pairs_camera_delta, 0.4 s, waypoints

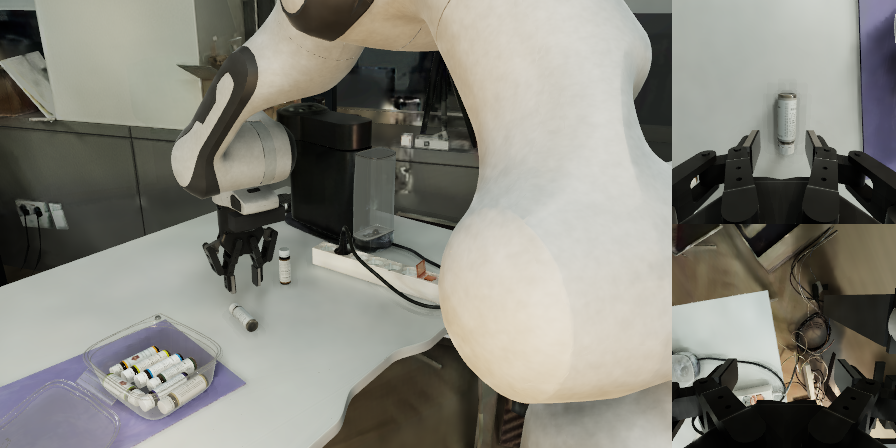R 448 -263 1073, -1 92 39, 67 29 -68, 85. L -166 101 989, -1 93 38, -81 22 -54, 41. Camera 555, 0 -93 -38

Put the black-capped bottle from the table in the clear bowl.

L: position x=-2 y=+64 z=+19 rotation rx=-0.1 ry=+1.2 rz=+0.2 grip=+1
